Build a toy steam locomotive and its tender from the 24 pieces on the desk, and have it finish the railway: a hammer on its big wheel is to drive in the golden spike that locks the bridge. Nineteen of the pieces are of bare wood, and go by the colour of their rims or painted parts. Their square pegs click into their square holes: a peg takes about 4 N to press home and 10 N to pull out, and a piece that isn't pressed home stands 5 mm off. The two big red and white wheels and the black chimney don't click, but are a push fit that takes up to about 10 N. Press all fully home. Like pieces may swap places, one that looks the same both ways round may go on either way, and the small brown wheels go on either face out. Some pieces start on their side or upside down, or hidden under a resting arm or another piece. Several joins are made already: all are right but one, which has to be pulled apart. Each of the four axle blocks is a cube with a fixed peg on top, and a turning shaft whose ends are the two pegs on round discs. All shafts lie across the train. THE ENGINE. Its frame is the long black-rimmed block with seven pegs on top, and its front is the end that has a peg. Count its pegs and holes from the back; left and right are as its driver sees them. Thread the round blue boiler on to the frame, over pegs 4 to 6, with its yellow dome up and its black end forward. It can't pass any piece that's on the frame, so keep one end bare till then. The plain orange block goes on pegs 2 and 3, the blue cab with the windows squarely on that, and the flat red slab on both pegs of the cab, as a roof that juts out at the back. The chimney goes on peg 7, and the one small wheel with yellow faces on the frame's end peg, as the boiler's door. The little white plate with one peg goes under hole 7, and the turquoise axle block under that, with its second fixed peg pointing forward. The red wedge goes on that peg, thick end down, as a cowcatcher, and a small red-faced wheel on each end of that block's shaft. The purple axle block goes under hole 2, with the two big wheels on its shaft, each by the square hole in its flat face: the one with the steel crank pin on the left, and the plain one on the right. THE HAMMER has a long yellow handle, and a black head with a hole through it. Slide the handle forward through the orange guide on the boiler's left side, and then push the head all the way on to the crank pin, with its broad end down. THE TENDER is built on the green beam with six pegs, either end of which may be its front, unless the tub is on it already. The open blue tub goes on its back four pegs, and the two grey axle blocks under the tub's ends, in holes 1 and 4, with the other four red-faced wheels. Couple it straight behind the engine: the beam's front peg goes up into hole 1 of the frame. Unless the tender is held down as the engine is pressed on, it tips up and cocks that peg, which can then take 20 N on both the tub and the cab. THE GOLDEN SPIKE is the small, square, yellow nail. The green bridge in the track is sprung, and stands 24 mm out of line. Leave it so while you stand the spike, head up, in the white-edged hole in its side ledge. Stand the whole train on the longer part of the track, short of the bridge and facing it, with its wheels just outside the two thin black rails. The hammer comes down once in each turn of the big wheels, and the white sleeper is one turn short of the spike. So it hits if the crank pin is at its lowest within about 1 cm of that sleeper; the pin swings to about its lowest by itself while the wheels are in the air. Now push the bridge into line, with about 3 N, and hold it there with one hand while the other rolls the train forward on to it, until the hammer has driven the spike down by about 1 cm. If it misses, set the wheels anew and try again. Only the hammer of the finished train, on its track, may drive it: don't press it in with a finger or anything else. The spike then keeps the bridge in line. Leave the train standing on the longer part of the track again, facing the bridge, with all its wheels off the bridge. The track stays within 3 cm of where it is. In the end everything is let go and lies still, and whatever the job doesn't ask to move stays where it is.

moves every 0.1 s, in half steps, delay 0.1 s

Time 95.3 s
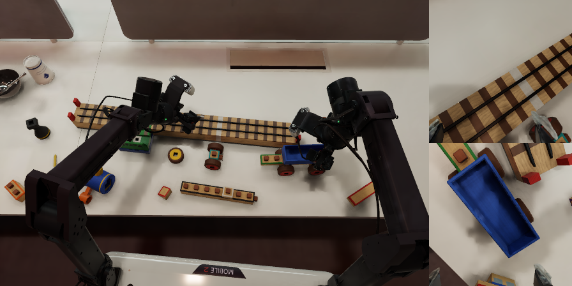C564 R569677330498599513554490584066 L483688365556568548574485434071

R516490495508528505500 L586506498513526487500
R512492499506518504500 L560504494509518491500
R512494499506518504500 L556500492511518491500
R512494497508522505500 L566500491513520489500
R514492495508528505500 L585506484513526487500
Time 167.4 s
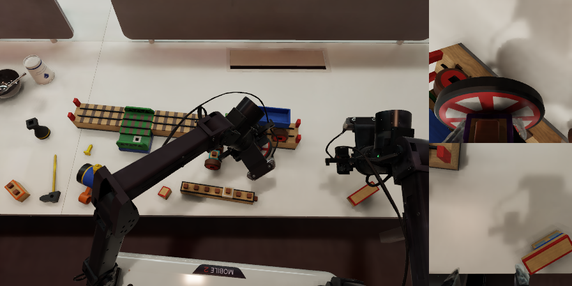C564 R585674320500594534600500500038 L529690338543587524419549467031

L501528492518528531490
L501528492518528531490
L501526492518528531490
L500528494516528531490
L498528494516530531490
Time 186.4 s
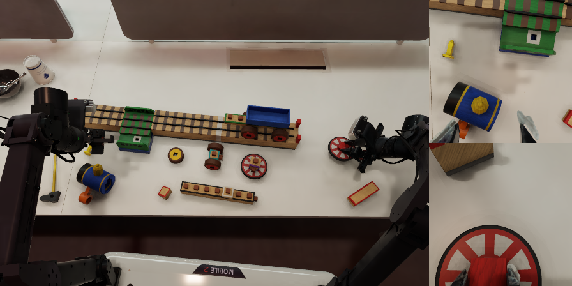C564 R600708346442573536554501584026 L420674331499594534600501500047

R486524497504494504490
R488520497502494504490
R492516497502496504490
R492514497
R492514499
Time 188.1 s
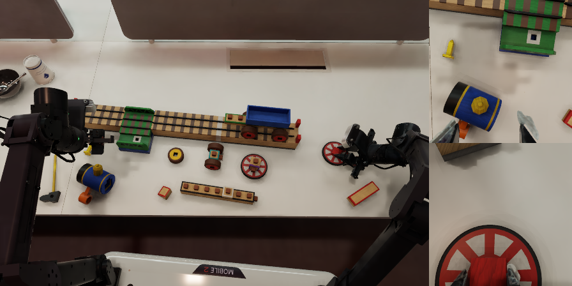C564 R598716346440571537551498586026 L420674331499594534600501500047

R498504494
R498504496
R500504498
hold
R500504498
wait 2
R500502498498500500518
R500502498498500500518
R500502498500500500514
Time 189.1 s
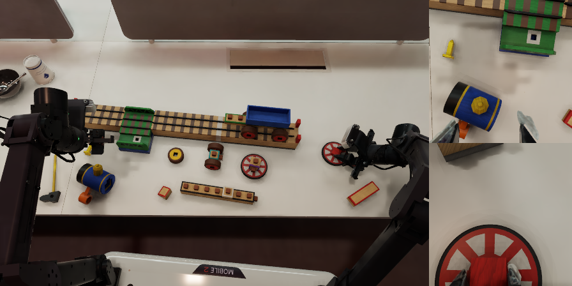C564 R598717346440571536551499586034 L420674331499594534600501500047

R500494504
R502494504
R502494504
R500494504
R500494504
R502494504
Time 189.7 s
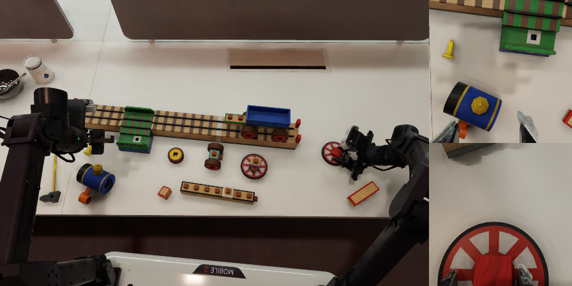C564 R598718345439571535550500586042 L420674331499594534600501500047

R500496502
R500496502
R500496502
R500496500
R498496500
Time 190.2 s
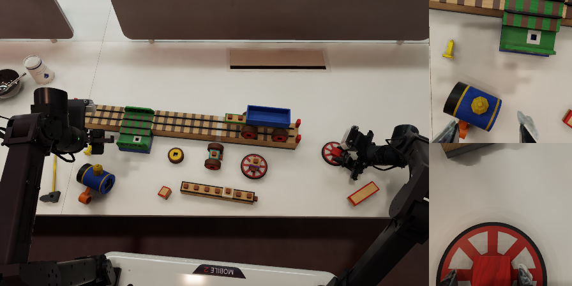C564 R598718345440571536550499586042 L420674331499594534600501500047

hold
hold
hold
R512486493500500500505
R523470484500500500505
R533458480498500500500
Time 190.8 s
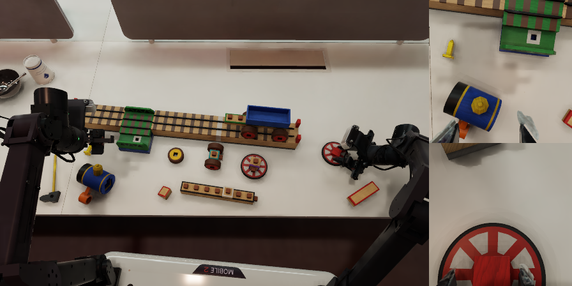C564 R599715345440571536550499586046 L420674331499594534600501500047

R536456477498500498500
R521472482489498493500
R507484487483496487500
R495496492476496480500
R486504495472496474500
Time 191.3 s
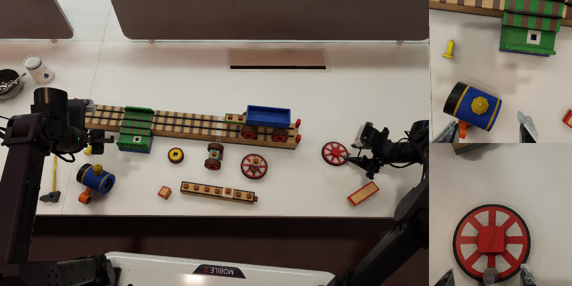C564 R604709342444576531550501587046 L420674331499594534600501500047

R486506499472498470500
R488504501472500468500
R492502503475502466500
R492502503475502464500
R494498504479504461500
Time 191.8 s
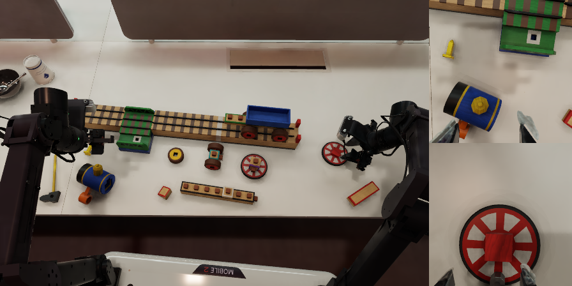C564 R600709343464592514547505588046 L420674331499594534600501500047

R492494507481504461500
R496492506483506461500
R498488506487506461500
R502490502490506467500
R506490502492506473500
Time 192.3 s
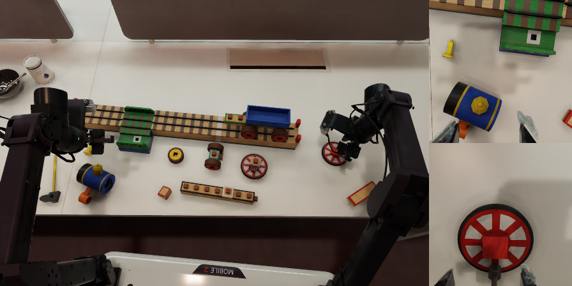C564 R597705346494600503548500588046 L420674331499594534600501500047

R506494500495504484500
R510502497495504492500
R508506497
R508504499
R506504500
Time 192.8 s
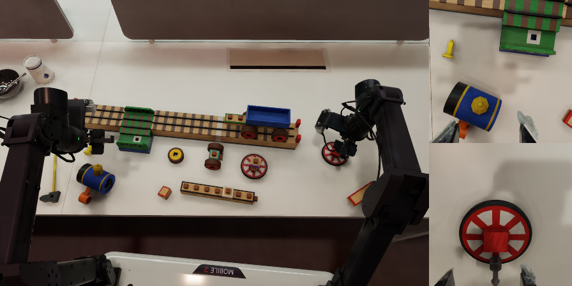C564 R596704346500600501549499587046 L420674331499594534600501500047

R506504500
R506504500
R504502500
hold
hold
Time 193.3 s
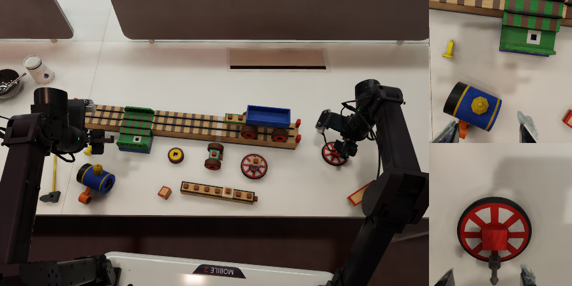C564 R597704345501600500550499587046 L420674331499594534600501500047

hold
R502522502
R504540504
R504538504
R504532504
R502526504
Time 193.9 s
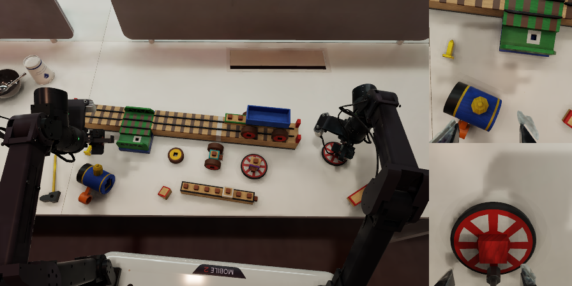C564 R598710346501600500550500586046 L420674331499594534600501500047

R502528502
R502520502
R500516502
R500516502
R500518500
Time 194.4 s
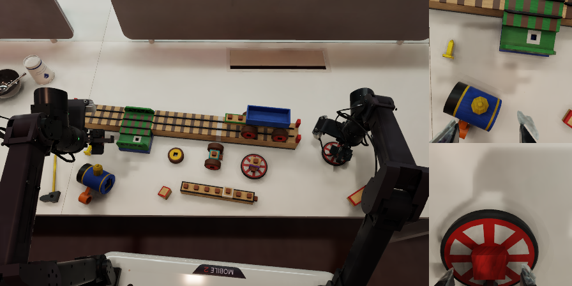C564 R598714346501600500550499586046 L420674331499594534600501500047

R500518500
R500518500
R500514502
R500508500
hold
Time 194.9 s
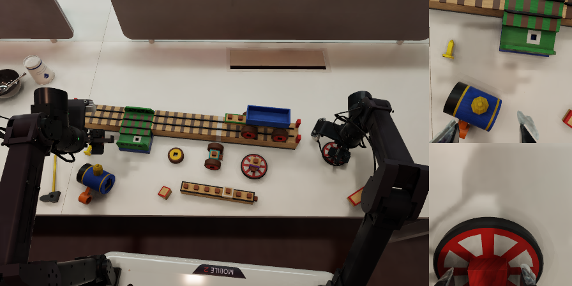C564 R598718346501600500550499586046 L420674331499594534600501500047

hold
hold
hold
R500500500502500500460
R500500500502502500460
R500498502500502500468
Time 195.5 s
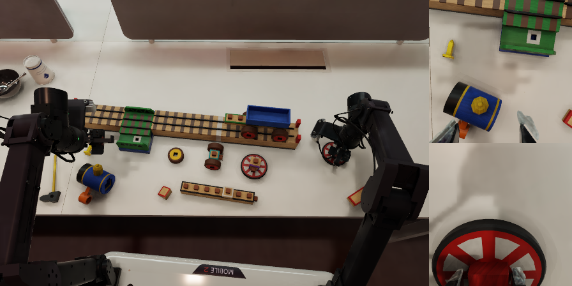C564 R598719346501600500550499586030 L420674331499594534600501500047

R500498502500500500475
R500498500500500500475
R500500500500500500476
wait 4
R500478500
R500456500
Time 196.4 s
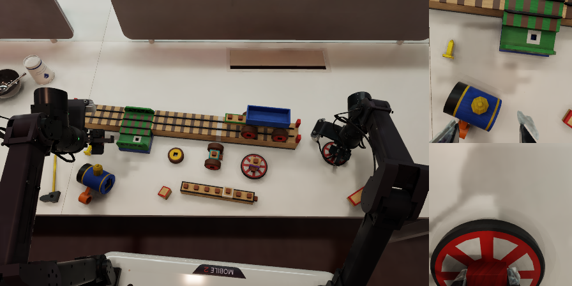C564 R598718346501600500550499586026 L420674331499594534600501500047

R498434498
R494424494
R475406492502496500490
R459394487502494500490
R436392481502490502490
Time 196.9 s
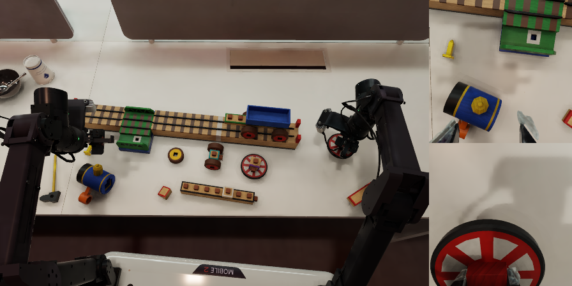C564 R597702346502600502550498587026 L420674331499594534600501500047

R424400475500488502490
R420418474500486502490
R420432476502486502490
R425446489508488501490
R430454503512490501490
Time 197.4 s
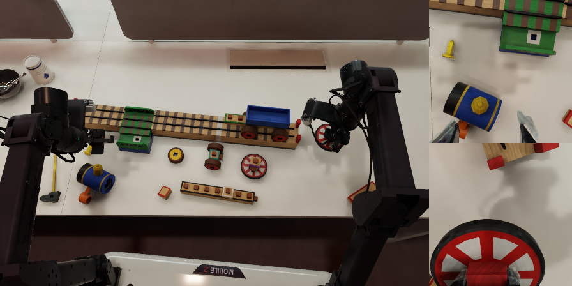C564 R579682343501600504540496592026 L420674331499594534600501500047

R437460511514490501490
R434470505512490501490
R430476499510488501490
R424476500510486501490
R450482502508492501490
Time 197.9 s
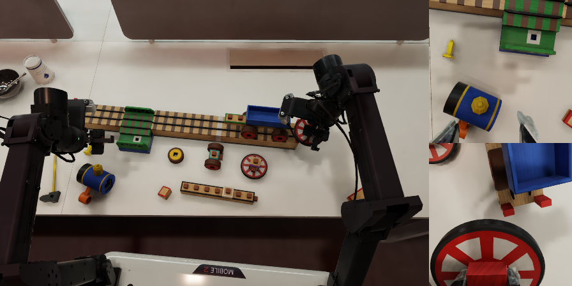C564 R561675343499599513529488595026 L420674331499594534600501500047

R452492496504492502490
R441502488500490500490
R427504485498488500490
R445504488498492502490
R457518483494494500490
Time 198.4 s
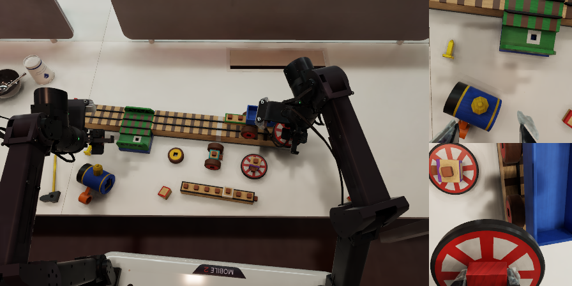C564 R548674341497599513521488597026 L420674331499594534600501500047

R454530477490492497490
R442536472488488495490
R442546468486488495490
R456556469483492493490
R475540484490496497490
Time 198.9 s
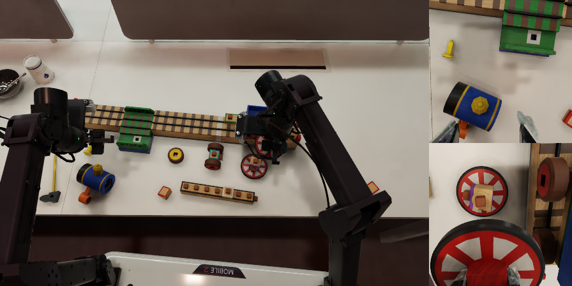C564 R536681334499600504513496599026 L420674331499594534600501500047

R482538497
R482540503500498500490
R480540503
R480532503
R486524503502498500490
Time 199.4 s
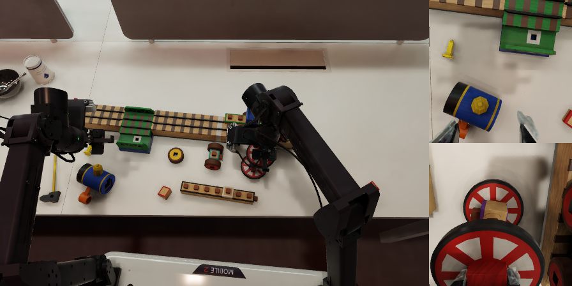C564 R532691333501600500511500599026 L420674331499594534600501500047

R494520504
R498518504
R498518502
R498516502
R498516502
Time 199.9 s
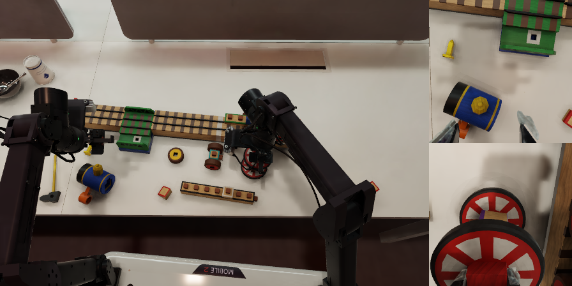C564 R531696333501600500510500599026 L420674331499594534600501500047

R498514502
R498510502
R498504502
hold
hold
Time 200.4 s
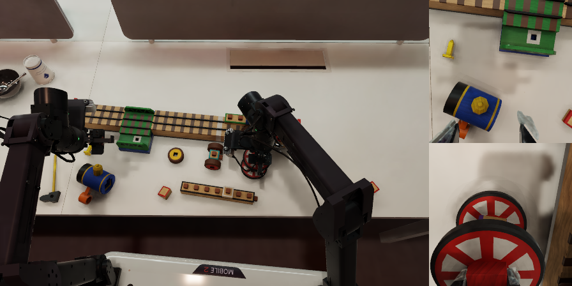C564 R531699333501600500510499599026 L420674331499594534600501500047

hold
R498506498
R498510498
R498510500
R498504502
hold
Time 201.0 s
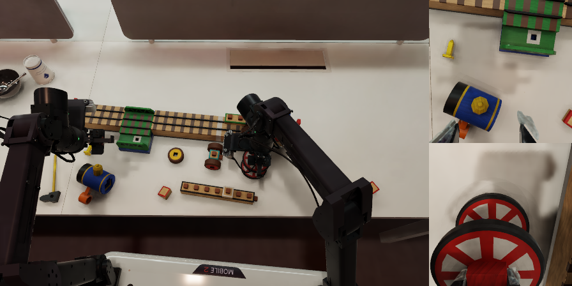C564 R531701333501600500510500600026 L420674331499594534600501500047

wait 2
R500500500
R500504500
R500506500
R500508500
R498510502
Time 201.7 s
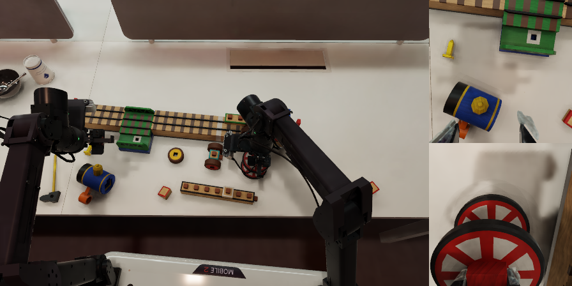C564 R531702333501600501510499599026 L420674331499594534600501500047

R498512502
R500522498496500498490
R502532494494500496490
R503538492492500497490
R503540490490500495490
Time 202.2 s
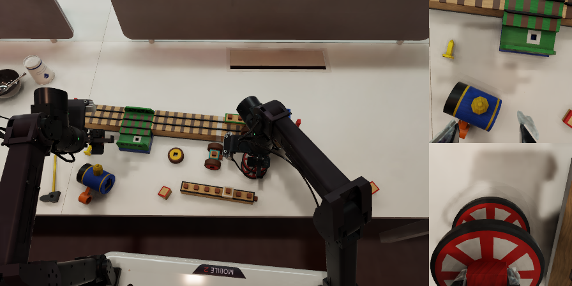C564 R531704333501600501510499599026 L420674331499594534600501500047

R503532490490500497490
R505532490490500497490
R505532490490500497490
R503532490490500497490
R502512496496500498490
R498492502502500502490
R500496502
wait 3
R500480500
R500458498
R502438498500496500490
R504432494498494500490
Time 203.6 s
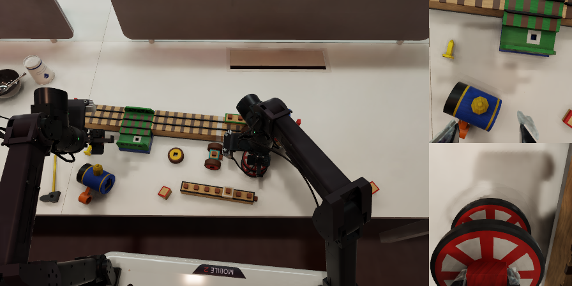C564 R530700334501600501510499599026 L420674331499594534600501500047

R509442489498482498490
R513454487496470498490
R517466487496462498490
R515470489498456498490
R515476489498454498490
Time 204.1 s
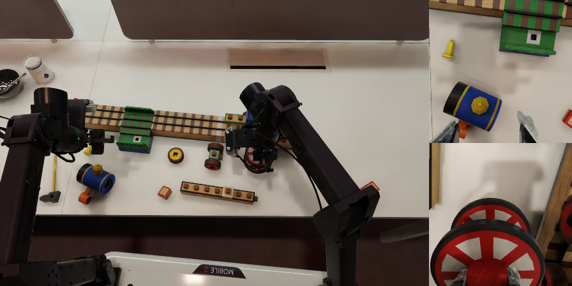C564 R532688332501600501492499600026 L420674331499594534600501500047

R515478491500454500490
R515482491500454500490
R513486491500454500490
R513492491498454498490
R513494491498454498490
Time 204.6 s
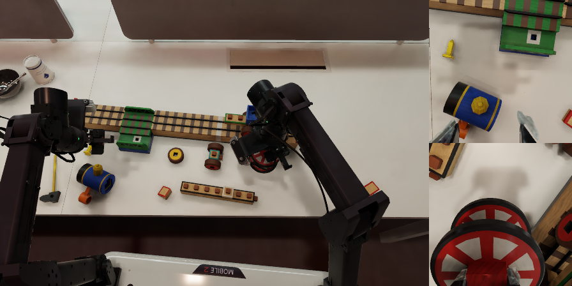C564 R536684330501600502456499590026 L420674331499594534600501500047

R513496491500454500490
R512496493500454500490
R510496495500454500490
R510500497500454500490
R512502495500454500490
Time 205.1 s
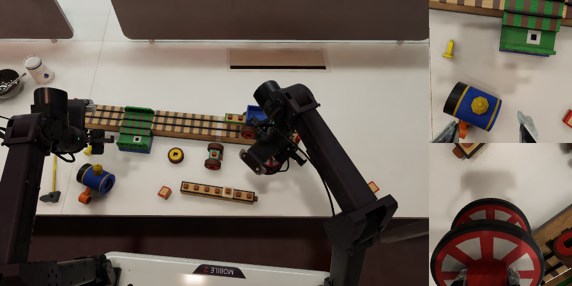C564 R538683329501600501431500572026 L420674331499594534600501500047

R512504495500454500490
R510506495500454500490
R508508497500454500490
R508510497500454500490
R510510497500454500490
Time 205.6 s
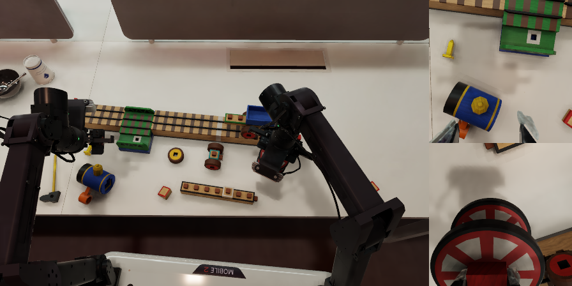C564 R541685328500600501411500545026 L420674331499594534600501500047

R510514497500454500490
R510516497500454500490
R510522499502454500490
R510526499502454500490
R508534501502458500490
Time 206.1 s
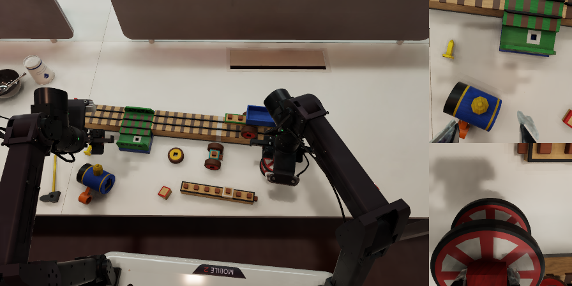C564 R544690327500600501400499509026 L420674331499594534600501500047

R506540502500460500490
R504542504500470500490
R502538504502480500490
R500532504502488500490
R500518502502494500490
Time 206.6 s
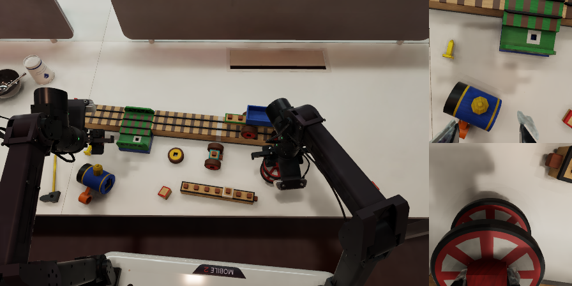C564 R545698327499600501401499489026 L420674331499594534600501500047

R500514502
R500514502
R500516500
R500516500
R500516502
